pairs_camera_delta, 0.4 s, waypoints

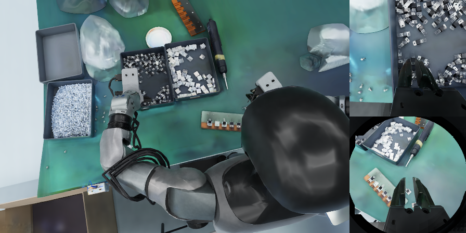R 240 -71 702, -43 -35 83, 78 -60 16, 15. L -137 -81 792, -6 -24 97, 100 -9 3, 9. Camera 756, 0 -27 -96

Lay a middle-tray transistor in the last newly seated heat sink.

R: position x=+0 y=+0 z=+0 rotation rx=+0.0 ry=-0.1 rz=-0.1 grip=-1 | L: position x=+7 y=-2 z=-40 rotation rx=+3.7 ry=-0.2 rz=+1.9 grip=-8
